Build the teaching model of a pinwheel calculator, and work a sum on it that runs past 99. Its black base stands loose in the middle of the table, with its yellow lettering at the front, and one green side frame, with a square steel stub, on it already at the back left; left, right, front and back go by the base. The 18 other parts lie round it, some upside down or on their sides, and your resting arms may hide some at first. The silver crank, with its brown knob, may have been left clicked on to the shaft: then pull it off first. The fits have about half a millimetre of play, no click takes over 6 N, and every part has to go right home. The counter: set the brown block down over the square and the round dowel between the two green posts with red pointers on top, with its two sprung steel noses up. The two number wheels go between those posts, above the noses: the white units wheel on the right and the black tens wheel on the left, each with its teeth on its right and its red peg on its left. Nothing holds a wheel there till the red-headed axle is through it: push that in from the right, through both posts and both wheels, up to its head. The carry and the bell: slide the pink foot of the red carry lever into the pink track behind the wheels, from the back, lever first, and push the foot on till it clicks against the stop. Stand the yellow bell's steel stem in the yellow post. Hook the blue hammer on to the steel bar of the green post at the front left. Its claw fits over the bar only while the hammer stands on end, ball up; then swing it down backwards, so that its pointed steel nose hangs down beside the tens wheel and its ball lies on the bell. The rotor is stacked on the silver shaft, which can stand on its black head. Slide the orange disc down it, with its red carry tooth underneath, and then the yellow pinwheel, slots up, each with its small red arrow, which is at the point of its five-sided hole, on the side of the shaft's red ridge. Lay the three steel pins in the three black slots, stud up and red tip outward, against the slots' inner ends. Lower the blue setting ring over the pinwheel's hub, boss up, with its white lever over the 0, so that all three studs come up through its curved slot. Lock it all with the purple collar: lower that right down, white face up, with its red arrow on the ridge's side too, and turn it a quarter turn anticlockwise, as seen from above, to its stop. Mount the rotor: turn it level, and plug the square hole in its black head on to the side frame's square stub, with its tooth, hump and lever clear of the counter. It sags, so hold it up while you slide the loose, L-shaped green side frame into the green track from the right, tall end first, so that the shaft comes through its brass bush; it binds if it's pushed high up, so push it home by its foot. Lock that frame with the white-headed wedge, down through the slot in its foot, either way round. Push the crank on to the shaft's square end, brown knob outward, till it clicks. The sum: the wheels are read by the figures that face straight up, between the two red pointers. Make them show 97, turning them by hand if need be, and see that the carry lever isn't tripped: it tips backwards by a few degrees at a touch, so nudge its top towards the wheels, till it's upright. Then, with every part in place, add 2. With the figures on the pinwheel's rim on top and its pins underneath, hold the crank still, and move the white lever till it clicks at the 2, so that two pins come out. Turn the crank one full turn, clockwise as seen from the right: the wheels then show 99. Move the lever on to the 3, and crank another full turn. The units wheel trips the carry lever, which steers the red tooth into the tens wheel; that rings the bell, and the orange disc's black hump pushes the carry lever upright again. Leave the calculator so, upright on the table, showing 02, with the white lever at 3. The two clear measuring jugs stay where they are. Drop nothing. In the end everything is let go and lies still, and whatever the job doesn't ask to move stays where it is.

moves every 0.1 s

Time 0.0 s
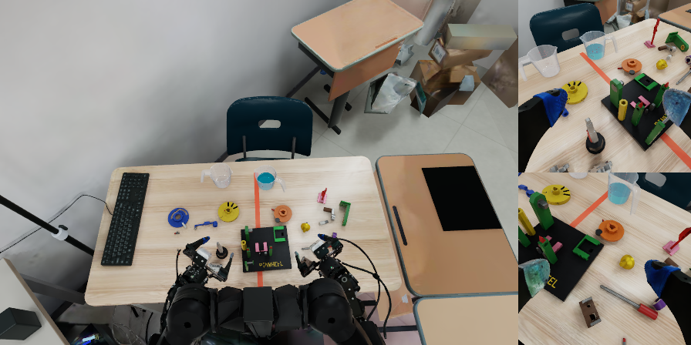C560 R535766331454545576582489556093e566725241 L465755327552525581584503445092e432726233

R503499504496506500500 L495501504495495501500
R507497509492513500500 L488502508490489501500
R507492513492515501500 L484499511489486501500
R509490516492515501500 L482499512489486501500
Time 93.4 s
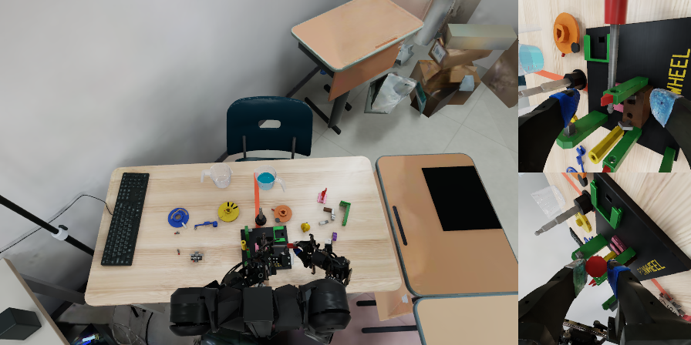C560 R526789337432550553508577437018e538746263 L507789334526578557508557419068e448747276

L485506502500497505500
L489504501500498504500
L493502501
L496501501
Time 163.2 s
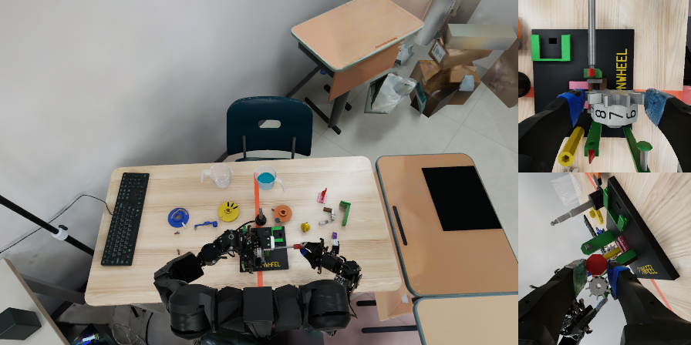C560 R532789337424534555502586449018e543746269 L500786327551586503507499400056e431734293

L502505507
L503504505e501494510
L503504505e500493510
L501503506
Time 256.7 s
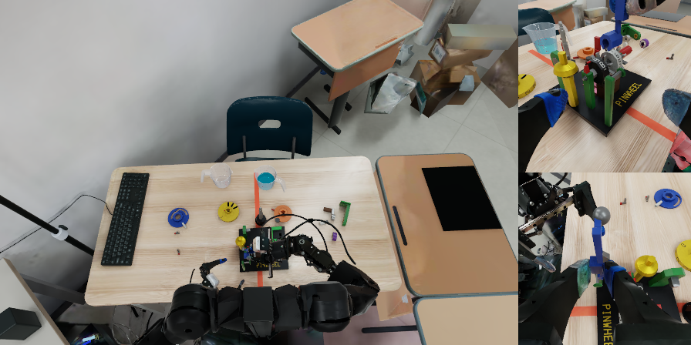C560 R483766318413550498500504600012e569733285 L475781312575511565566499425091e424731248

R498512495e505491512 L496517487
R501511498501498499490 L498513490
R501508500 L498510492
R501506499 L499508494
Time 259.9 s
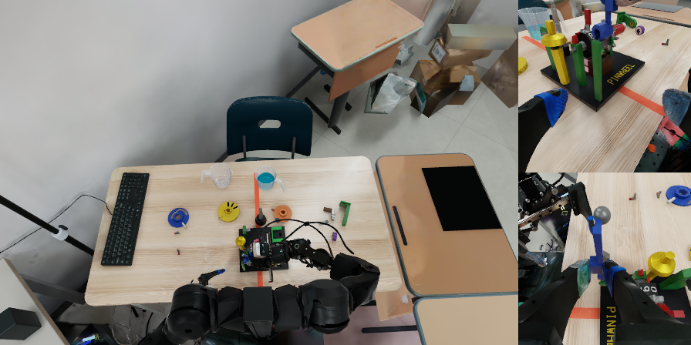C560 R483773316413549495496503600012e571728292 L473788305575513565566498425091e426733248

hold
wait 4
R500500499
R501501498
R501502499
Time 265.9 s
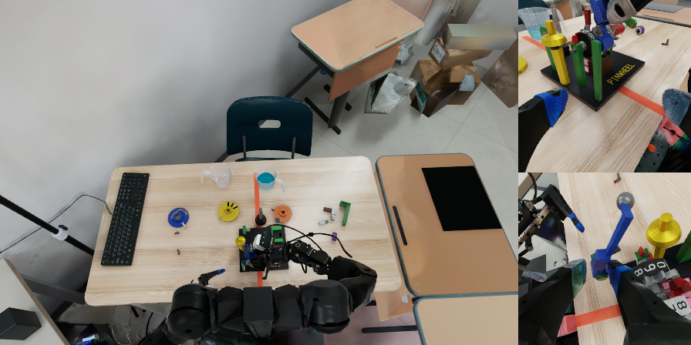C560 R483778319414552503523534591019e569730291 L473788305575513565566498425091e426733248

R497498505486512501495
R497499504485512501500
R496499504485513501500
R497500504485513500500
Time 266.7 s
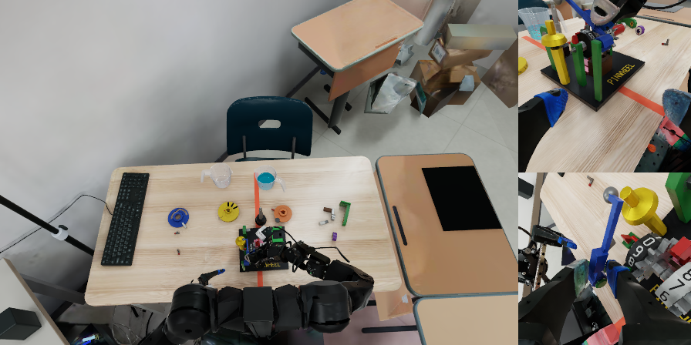C560 R482780323418556510551565556017e567734287 L473788305575513565566498425091e426733248

R498501503485513501500
R499502503485513501500
R498501502485513500500
R499500501491507500500e493508489
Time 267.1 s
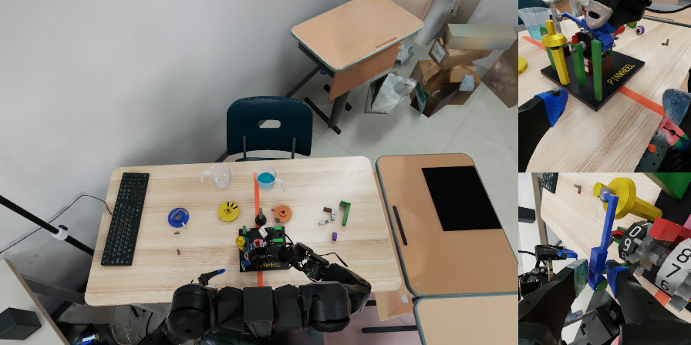C560 R482781325420558513559574533017e565736285 L473788305575513565566498425091e426733248

R499498500498502501500e494506491
R498497500
R498497500
R499497500
R498497500
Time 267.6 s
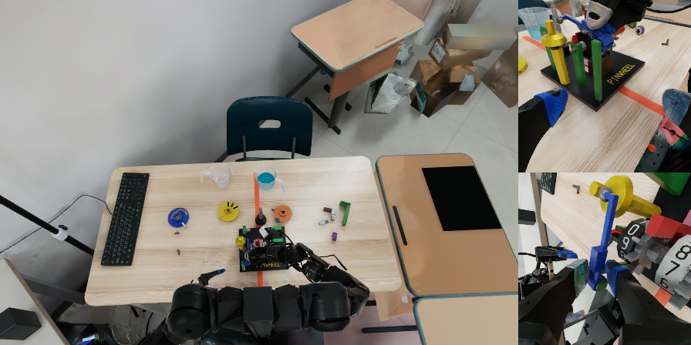C560 R482782324420559513560574531017e564737283 L473788305575513565566498425091e426733248

R498497500
R499498500
hold
hold
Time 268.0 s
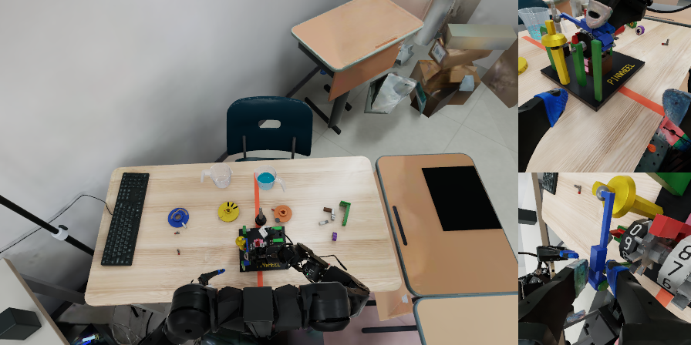C560 R482781324420558513559574531017e564737283 L473788305575513565566498425091e426733248

hold
R501500501497503500500
R502500501493506500500
R502501501491507500500
R501501500492507500500e490509486
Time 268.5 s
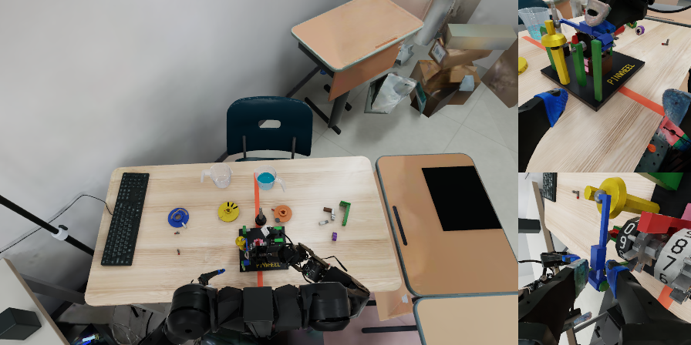C560 R483781325421559514561577520017e563738281 L473788305575513565566498425091e426733248

R501501499495504500500e490508487
hold
R504498499
R506496499
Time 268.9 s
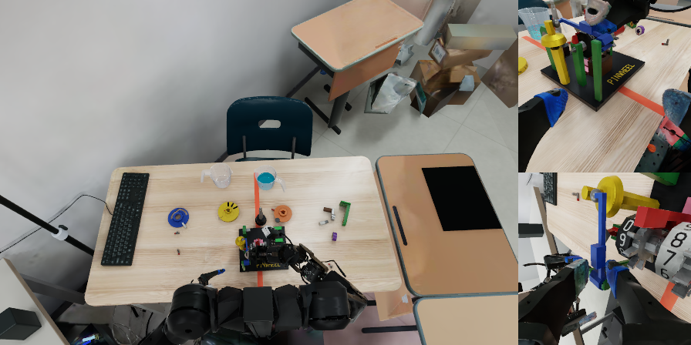C560 R483780325420559515560578516016e561740278 L473788305575513565566498425091e426733248

R504496499
R503500499e497502494
R502501499e496503494
hold
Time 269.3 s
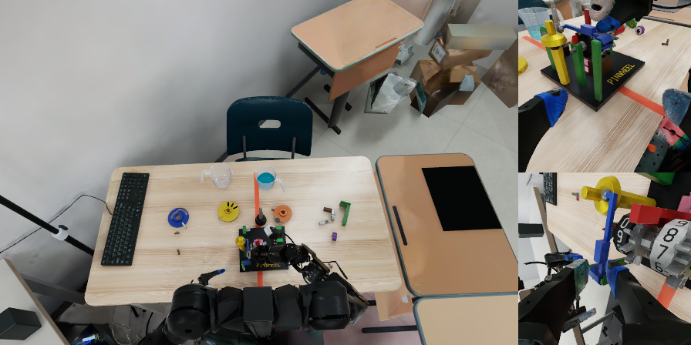C560 R484780325421559515561578516016e562740277 L473788305575513565566498425091e426733248

hold
hold
R510493498
R520486496
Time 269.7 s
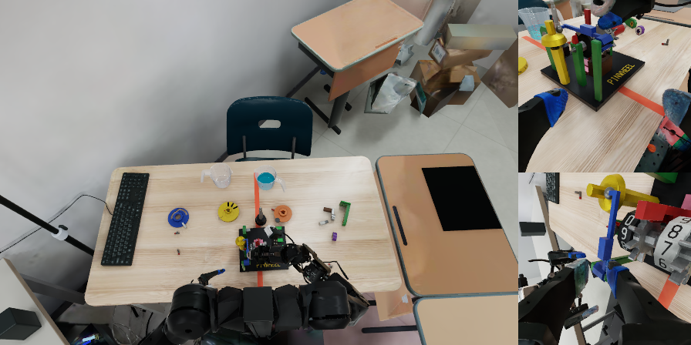C560 R486778324420558514560578516016e563739276 L473788305575513565566498425091e426733248

R528483504503500494500
R530483511506500489500e508495493
R528487519508501486531e501500498
R526492526508502486531
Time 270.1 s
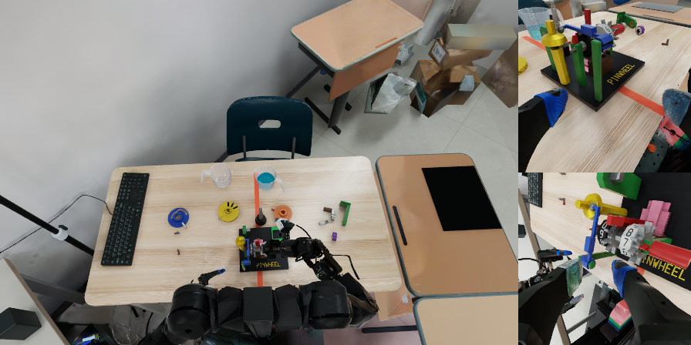C560 R498773329430569519572567521036e567736275 L473788305575513565566498425091e426733248

R517496518505500490519
R517500524506501490500
R520505527506501488500
R520505528505502488500e496500514
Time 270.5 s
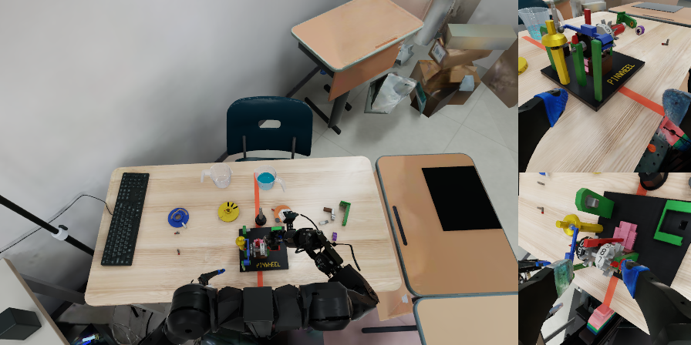C560 R504773338441577526581553526047e567735280 L473788305575513565566498425091e426733248

R519510526504502488500e494501514
R517512529505501489500
R516512531506501489500
R514516529505501489500
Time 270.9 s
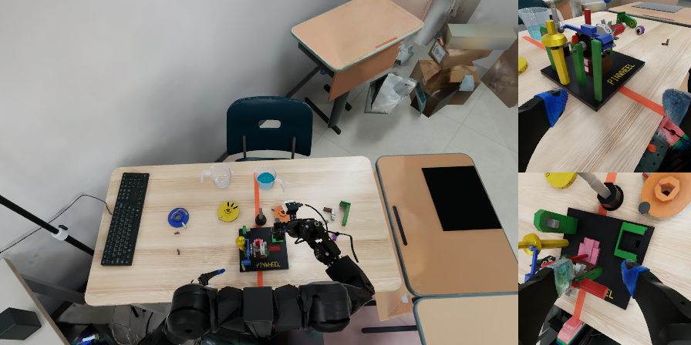C560 R512778349455583532589537528047e565735286 L473788305575513565566498425091e426733248

R513518530505501489500
R513519531506501488500
R508512518504501493500
R506515516503501494500
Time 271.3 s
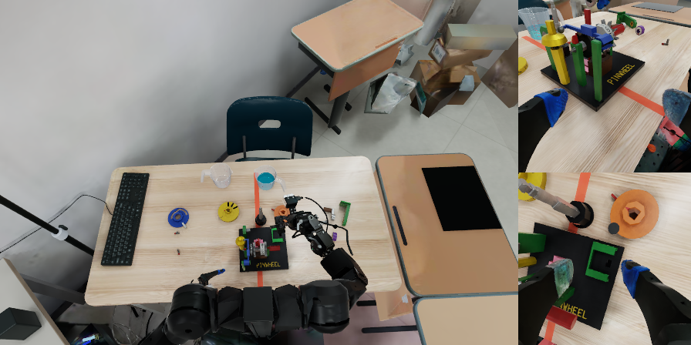C560 R516783358466586538593524529047e562735292 L473788305575513565566498425091e426733248

R508520522504500491500
R509521523504501490500
R507516518503501493500
R504515513502501495500
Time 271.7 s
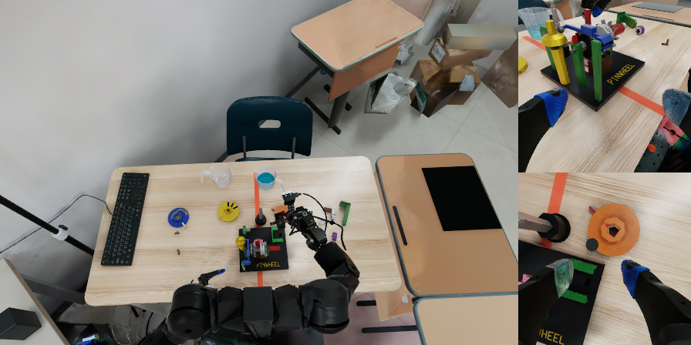C560 R519792367477587543595511530047e557736297 L473788305575513565566498425091e426733248

R503513511502501495500
R502512509502500496500
R502509508502500497500
R502508506501500497500
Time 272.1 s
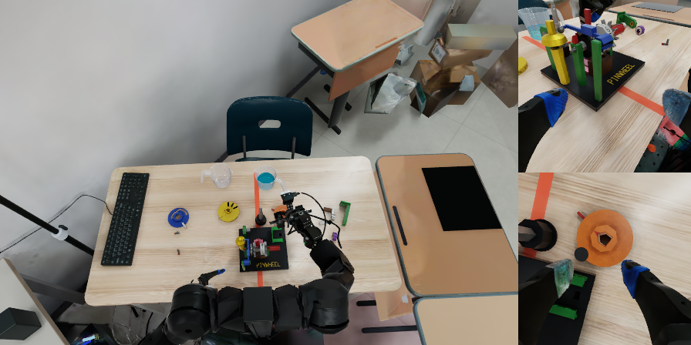C560 R520796370481587545595505530047e554736299 L473788305575513565566498425091e426733248

R501506506501500497500
R501506506
R502506505501500498500
R502506505501501497500
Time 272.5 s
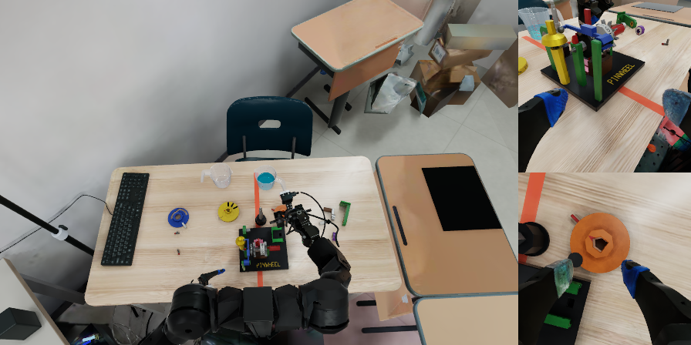C560 R520799372484587546595502530047e551736301 L473788305575513565566498425091e426733248

R501504504
R500501503
R502500502
hold
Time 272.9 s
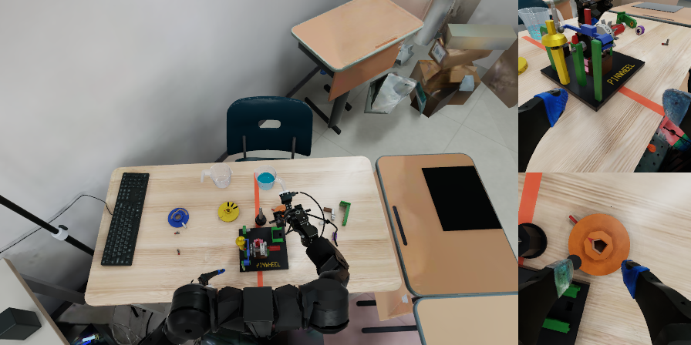C560 R520799372485587546596501530047e550736301 L473788305575513565566498425091e426733248

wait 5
R499504503501499500500
R498508506
R499507503
R499506503
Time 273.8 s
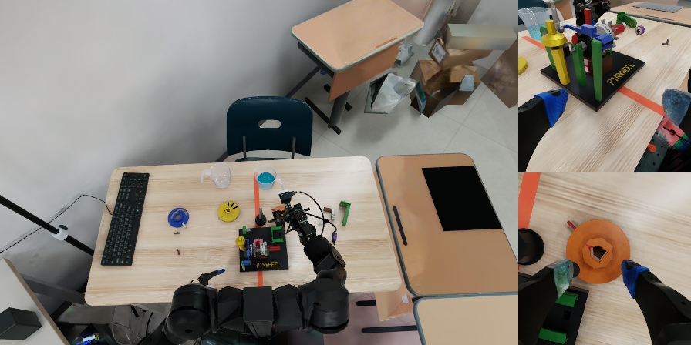C560 R520801374485587547595501530047e548735303 L473788305575513565566498425091e426733248

R499507504
R498507504
R500507503
R500507503
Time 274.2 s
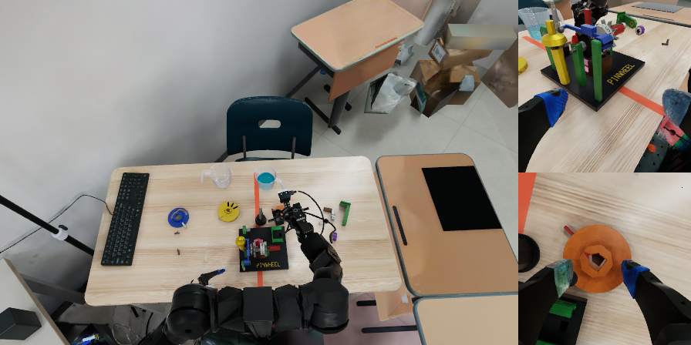C560 R519804376485587547595501530047e544734305 L473788305575513565566498425091e426733248

R499507503
R499506502
R500503500
hold
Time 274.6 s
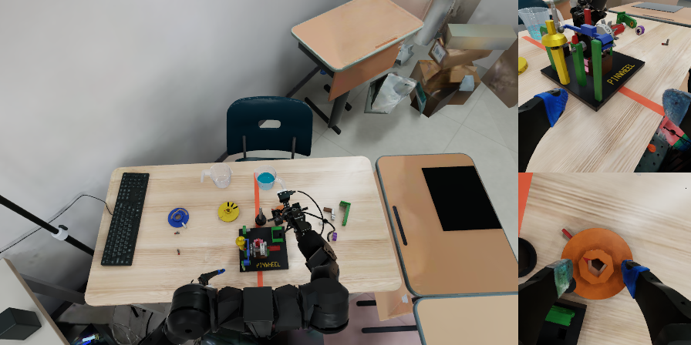C560 R519806377485587547595501530047e542734307 L473788305575513565566498425091e426733248

R501501499501500501471
R501501499500500500471
R500500500500500500483
R501501499500500500486
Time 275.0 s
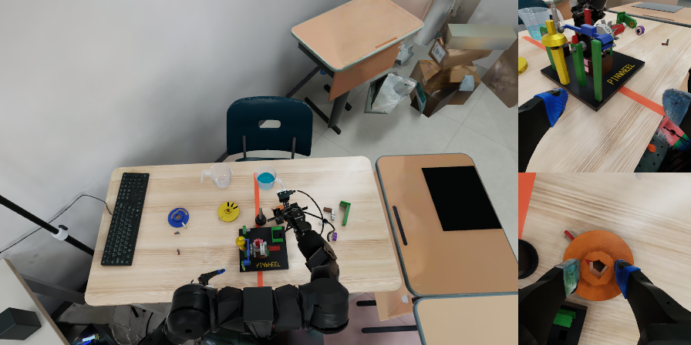C560 R518805377484586548595501530033e542734307 L473788305575513565566498425091e426733248

R501501499500500500486
R500500500500500500486
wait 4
R500488500 L504489517497493503500
R500476500 L507478533493486505500
R494459501501502501490 L512464544495484504500
R488450499501503502490 L512462546495486504500
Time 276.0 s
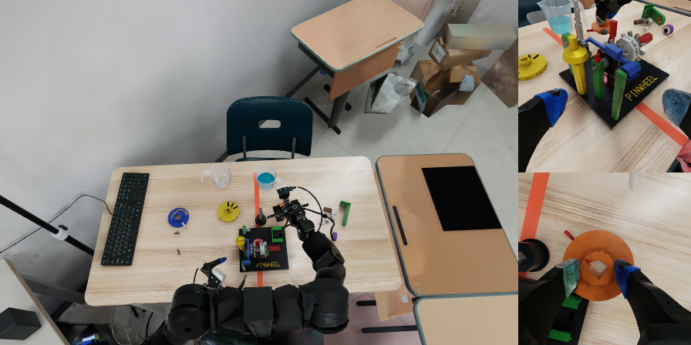C560 R517794377486587547596500529033e548734305 L476781318561526575578498438091e427731245

R480446498502502502490 L511463546495485504500
R478447497502502502490 L511464544496484504500
R478456496502502502490 L508475526499491501500
R480461498502503501490 L504485511502497499500
